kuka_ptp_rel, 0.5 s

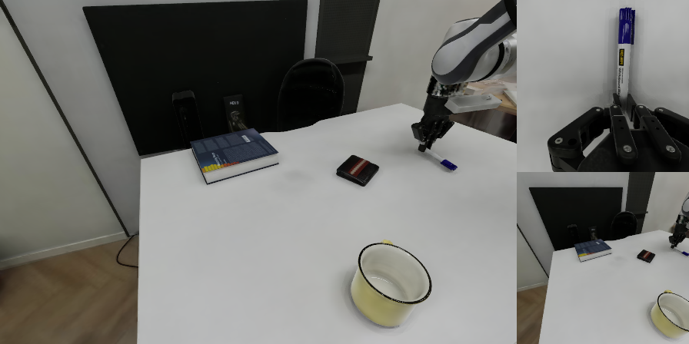R joints -18 85 5 -58 -7 139 -4, 664 -183 21, -7 1 -100, 15 99 0, 15. Camera 239 541 410, 77 -27 -58, -36 -93 -4

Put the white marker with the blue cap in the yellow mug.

PTP_REL {A1 -3.10, A2 -13.44, A3 6.04, A4 -20.41, A5 -0.48, A6 8.06, A7 -10.21}
GRIP(0.0)
